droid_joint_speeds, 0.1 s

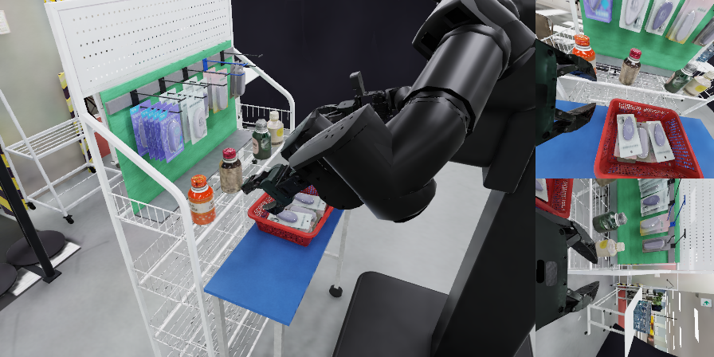R joints 38 -29 0 -119 -28 4 -13, 422 -313 105, 96 2 -28, 2 -100 0, 56. L joints -35 72 -80 -136 9 48 3, 402 194 59, 64 -28 -72, -77 -15 -62, 54. Camera 50 872 618, 36 -76 -54, -91 -42 0

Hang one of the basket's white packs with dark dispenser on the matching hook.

[0.01, 0.04, 0.01, 0.08, 0.06, -0.06, -0.02, 0.37, -0.43, -0.02, -0.83, 0.04, -2.12, -0.07, -1.09, 0.39]
